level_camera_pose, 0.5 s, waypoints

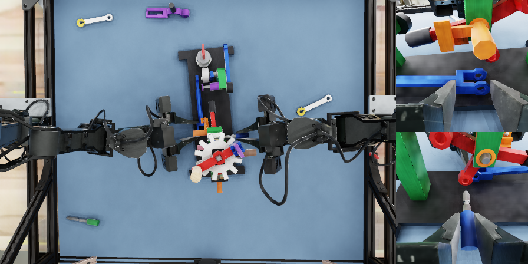R 92 654 -23, -85 51 -8, -10 -1 99, 13. L -30 666 -9, 93 35 12, 9 9 -99, 35. Camera 697, -3 100 -2, 100 3 0
R523663244415551492490499599013 L492666248593535512509509401035

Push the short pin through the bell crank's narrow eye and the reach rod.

R523664244415551492490499599000 L495667248593535512509509401000
